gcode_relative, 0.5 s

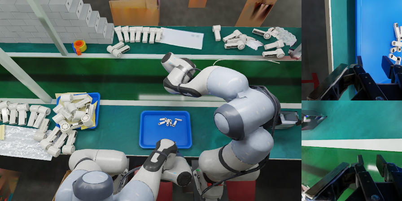R 459 -219 202, -11 -60 -79, 9 79 -61, 29. L 134 -57 81, 57 10 -81, 82 1 58, 40. Camera -134 43 1208, 46 2 -89, 3 -100 -1

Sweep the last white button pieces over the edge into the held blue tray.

T1 G91 G1 X0.0 Y0.0 Z0.0 A0.0 B0.0 C0.0 S29.1
T2 G91 G1 X-6.6 Y-1.6 Z9.8 A0.0 B-0.2 C-0.1 S49.9
